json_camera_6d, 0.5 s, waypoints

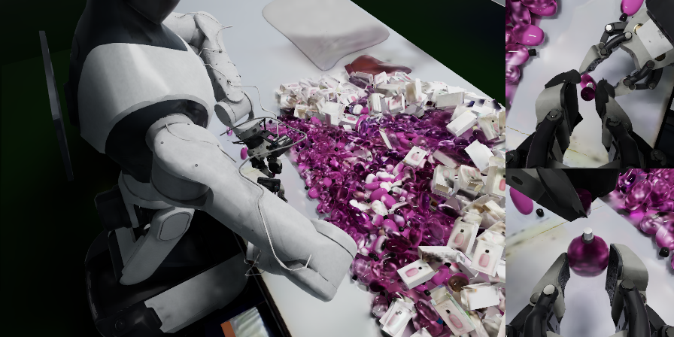R 70 64 986, 14 -65 75, 99 11 -8, 37. L 67 17 941, 50 81 30, -70 58 -41, 14. Camera 919, 0 -58 -82
{"right": {"position": [0.070, 0.064, 0.986], "rotation": [0.027, -0.753, -0.657, 0.990, 0.110, -0.085], "gripper": 0.037}, "left": {"position": [0.067, 0.017, 0.941], "rotation": [0.509, 0.005, -0.861, -0.701, 0.582, -0.411], "gripper": 0.014}}

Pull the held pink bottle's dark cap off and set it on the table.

{"right": {"position": [0.070, 0.064, 0.986], "rotation": [0.027, -0.754, -0.656, 0.990, 0.109, -0.085], "gripper": 0.000}, "left": {"position": [0.036, 0.005, 1.053], "rotation": [0.635, 0.150, -0.758, -0.660, 0.616, -0.431], "gripper": 0.000}}
